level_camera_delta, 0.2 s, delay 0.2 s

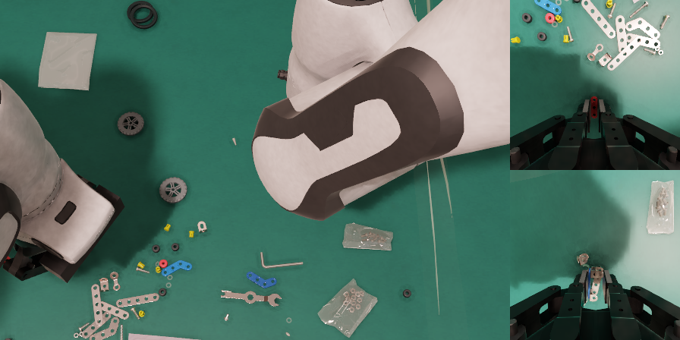R 73 734 360, -1 100 1, -23 0 -97, 17. L -217 744 251, 0 100 0, -53 0 -85, 8. Camera 764, 0 90 43, 100 0 0

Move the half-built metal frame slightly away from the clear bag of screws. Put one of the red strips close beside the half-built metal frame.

R496506502499501499483 L499499499500500500492
